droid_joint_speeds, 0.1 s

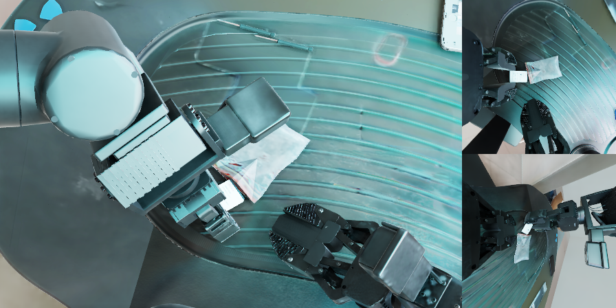R joints 29 -59 11 -155 -36 38 1, 266 -48 43, 47 71 -53, 84 -55 0, 0. L joints -104 33 -111 -116 137 54 40, 299 43 32, 1 -16 -99, -84 -54 8, 32. Camera 147 3 838, 26 2 -97, -1 -100 -2

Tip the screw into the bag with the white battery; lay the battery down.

[0.00, 0.00, 0.00, 0.00, 0.00, 0.00, 0.00, 1.00, -0.10, -0.32, -0.08, 0.46, 0.37, 0.26, -0.04, 0.74]
